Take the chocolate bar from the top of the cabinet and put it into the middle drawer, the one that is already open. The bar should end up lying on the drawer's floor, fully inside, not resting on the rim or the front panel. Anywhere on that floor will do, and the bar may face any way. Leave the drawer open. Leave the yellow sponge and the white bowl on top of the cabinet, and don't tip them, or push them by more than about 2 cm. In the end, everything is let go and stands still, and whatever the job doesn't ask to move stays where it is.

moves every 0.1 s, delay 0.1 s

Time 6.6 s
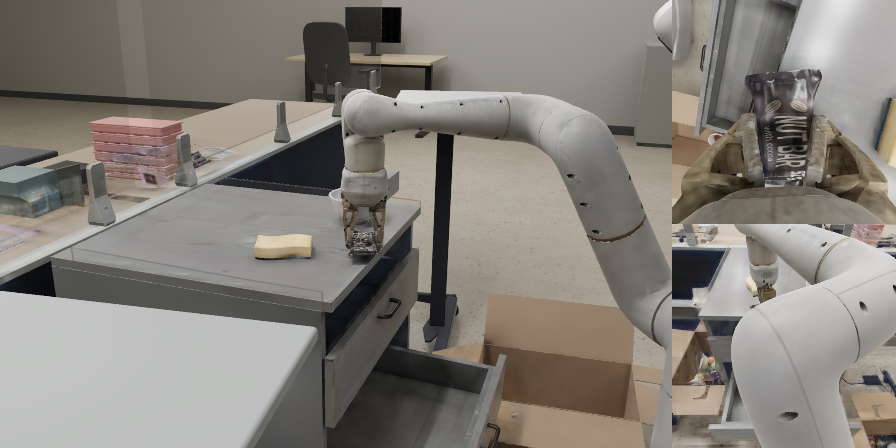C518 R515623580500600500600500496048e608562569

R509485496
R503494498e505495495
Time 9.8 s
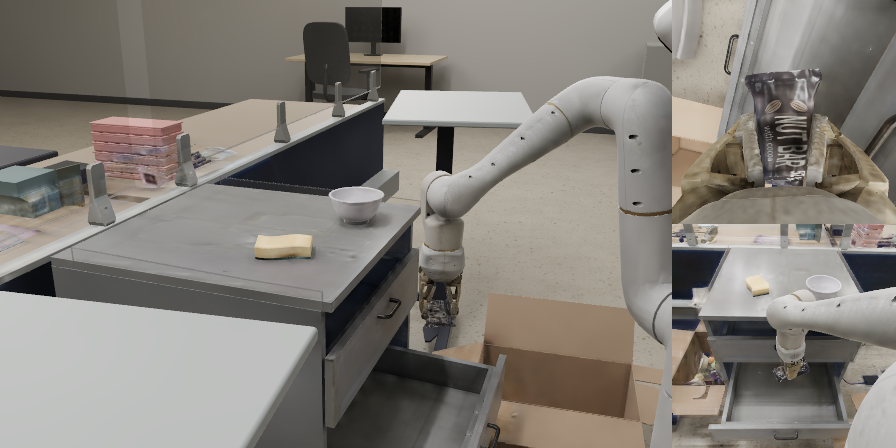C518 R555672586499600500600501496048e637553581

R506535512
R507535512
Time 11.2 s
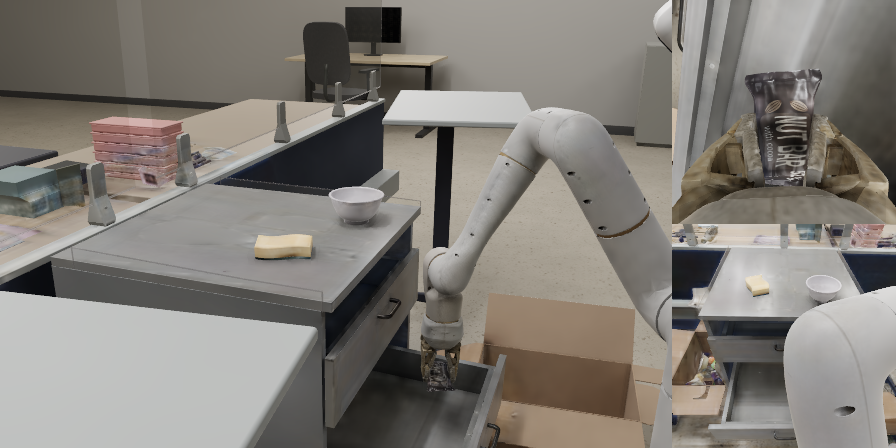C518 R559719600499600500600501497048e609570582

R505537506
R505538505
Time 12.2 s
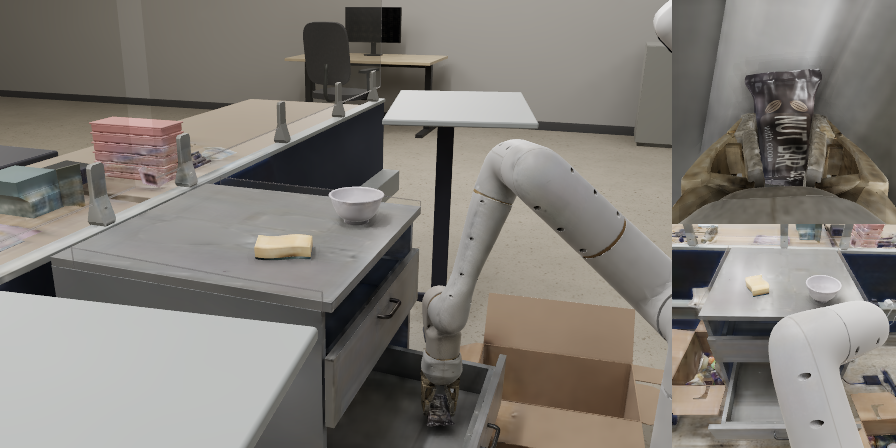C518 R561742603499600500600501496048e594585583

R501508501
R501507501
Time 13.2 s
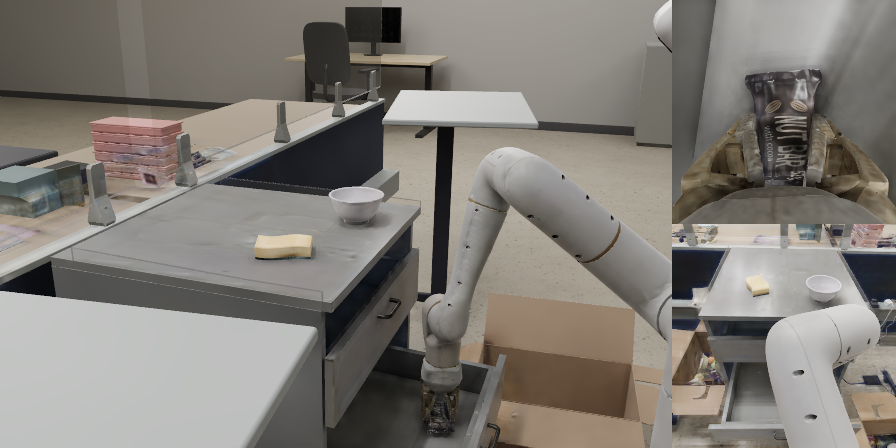C518 R561746603500600500600500496048e591588583

R501501500500500500532
R501501500500500500526
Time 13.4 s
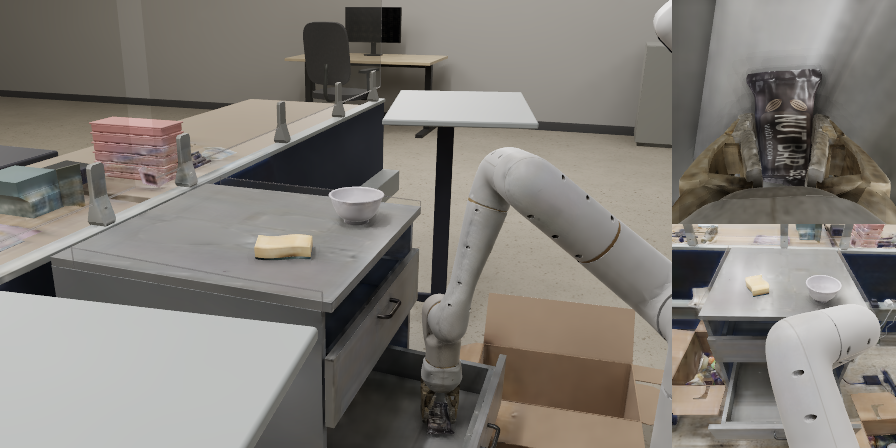C518 R561746603499600500600501496063e591588583

R501501500500500500507
hold
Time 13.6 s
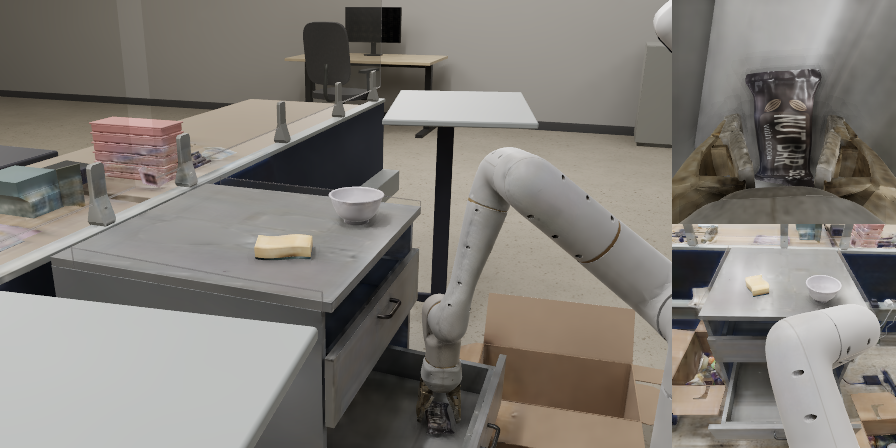C518 R561746603499600500600501496079e591588583

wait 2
R500486500
R500472500
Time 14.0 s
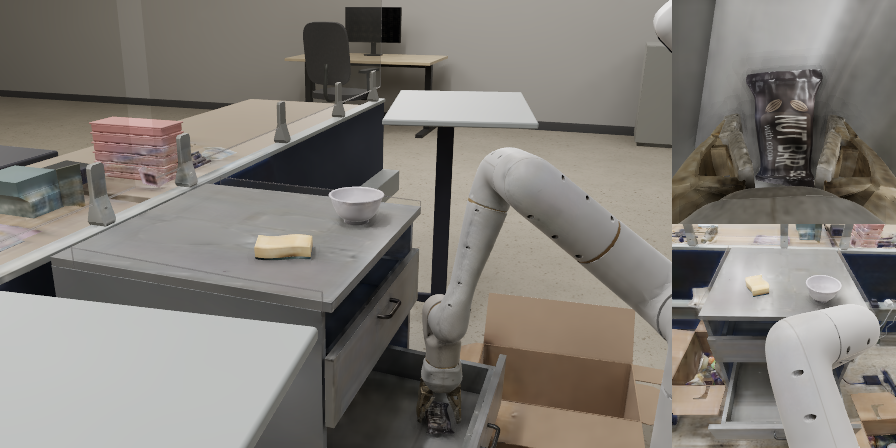C518 R562745603500600500600500496079e592586583

R498456499
R499448499
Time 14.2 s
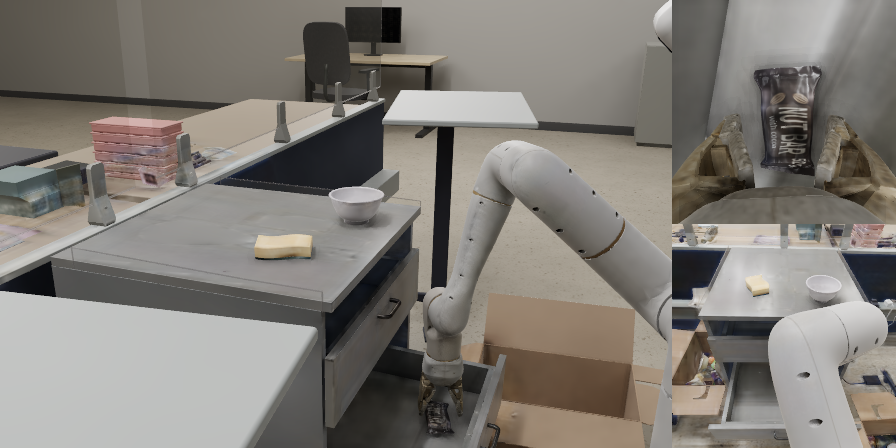C518 R562737603501600500600499496079e597581583

R498442499
R499440498
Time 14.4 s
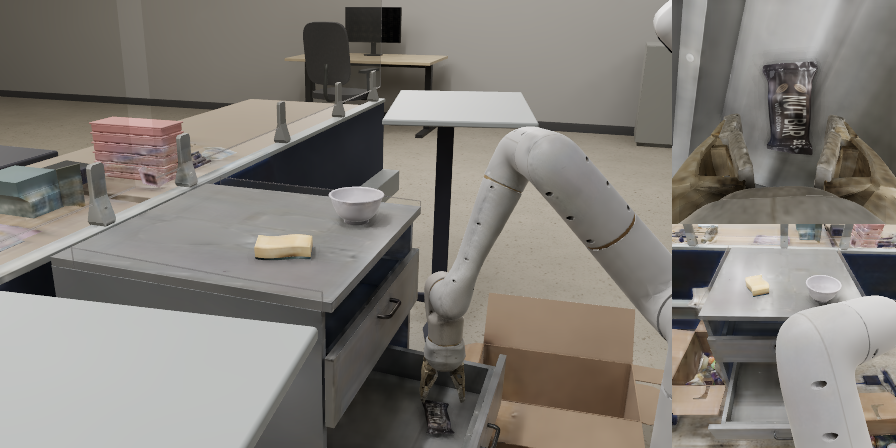C518 R563729603501600500600499496079e603576584

R501439498
R502439497
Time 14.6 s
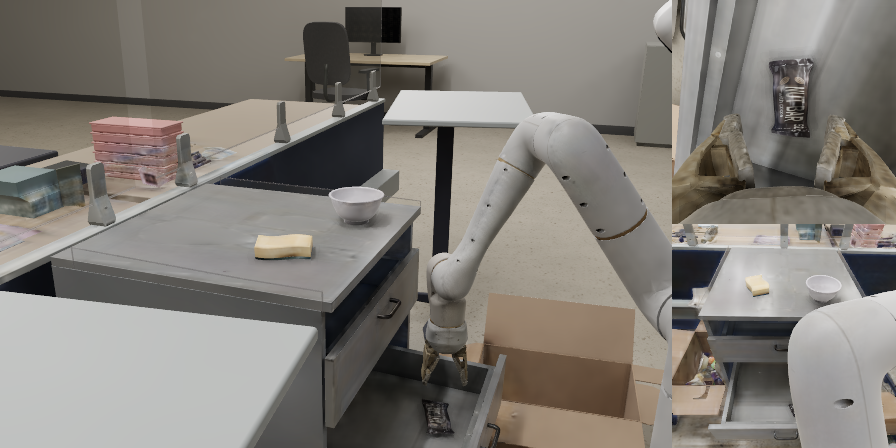C518 R564715603501600500600499496079e614567584

R499462497
R497486497
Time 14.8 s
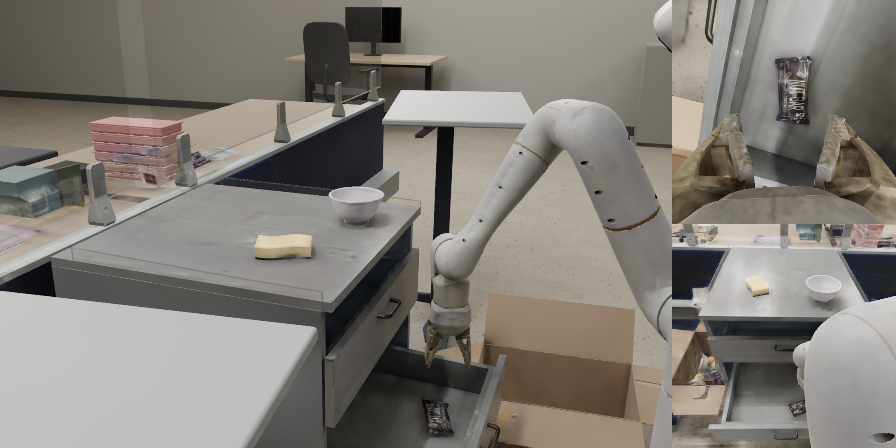C518 R564706602500600500600500496079e621563584

R499498498
R499499499
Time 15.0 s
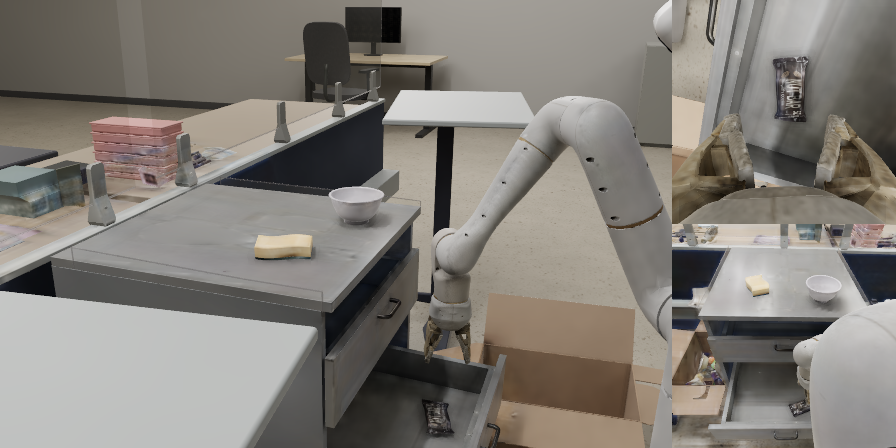C518 R564706602500600500600500496079e622562585

R499498499
R499498499
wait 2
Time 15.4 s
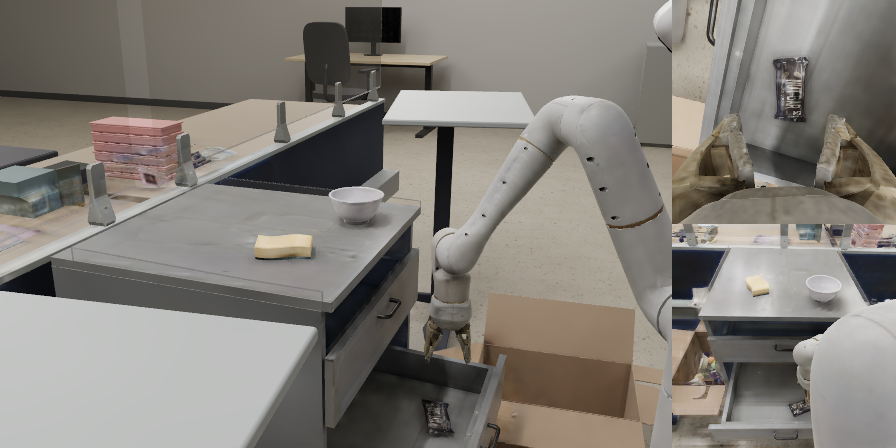C518 R564705602499600500600501496079e622562585

hold
hold
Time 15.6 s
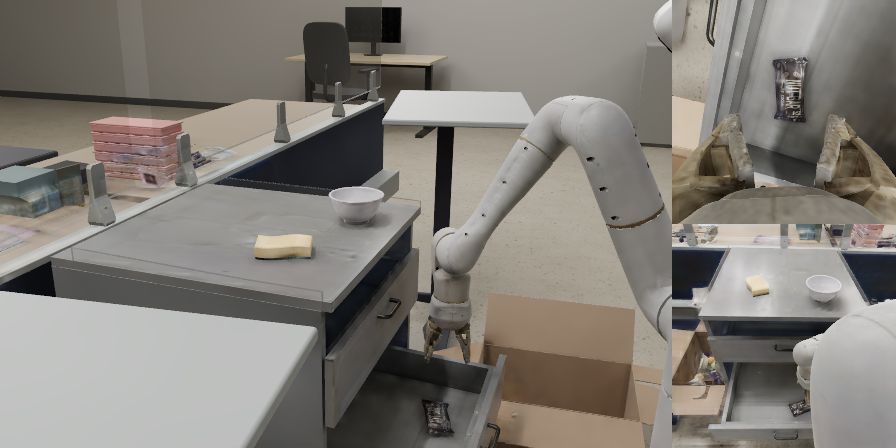C518 R564705602499600500600501496079e622562585

hold
hold
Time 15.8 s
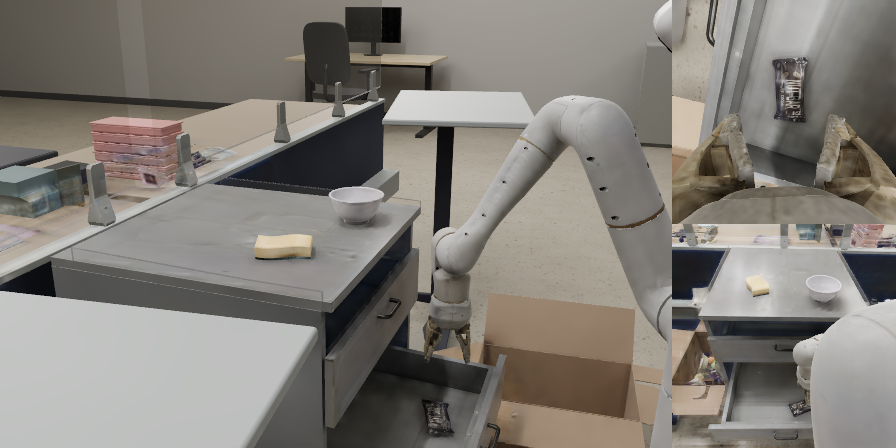C518 R564705602499600500600501496079e622562585

hold
hold
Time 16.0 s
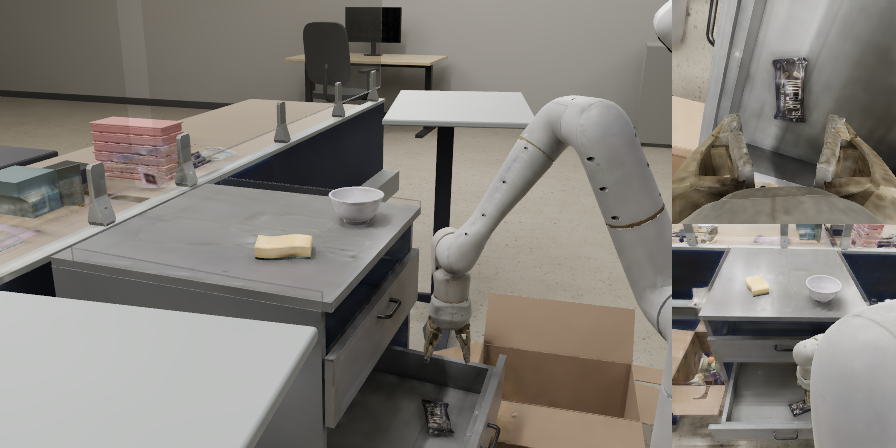C518 R564705602499600500600501496079e622562585

hold
hold
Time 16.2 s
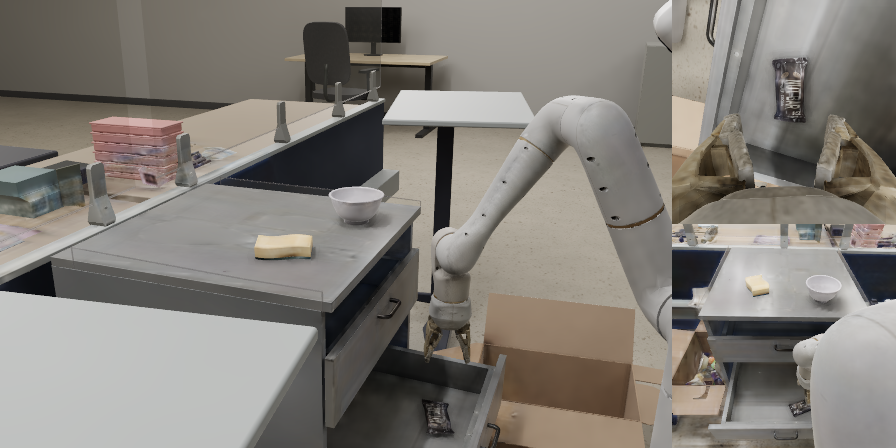C518 R564705602499600500600501496079e622562585

hold
hold
